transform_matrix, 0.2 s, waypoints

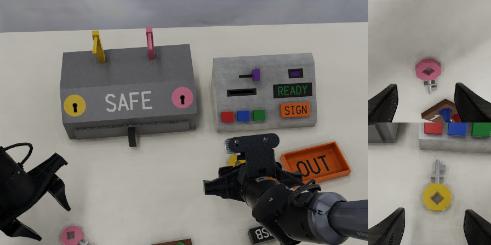R 318 -81 50, 66 7 -75, 8 -100 -2, 57. L 235 254 69, -17 -32 -93, 77 -64 8, 57. Camera -16 37 729, 55 -2 -84, -4 -100 0
right matrix: 0.748 0.077 0.659 0.318 0.043 -0.997 0.068 -0.081 0.662 -0.023 -0.749 0.050; gripper: 0.057
left matrix: 0.619 0.767 -0.170 0.235 0.703 -0.638 -0.315 0.254 -0.350 0.076 -0.934 0.069; gripper: 0.057

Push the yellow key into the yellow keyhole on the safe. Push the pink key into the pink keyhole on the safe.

right matrix: 0.741 0.075 0.667 0.321 0.050 -0.997 0.056 -0.082 0.669 -0.008 -0.743 0.049; gripper: 0.056
left matrix: 0.561 0.792 -0.240 0.234 0.708 -0.610 -0.356 0.249 -0.428 0.030 -0.903 0.061; gripper: 0.056
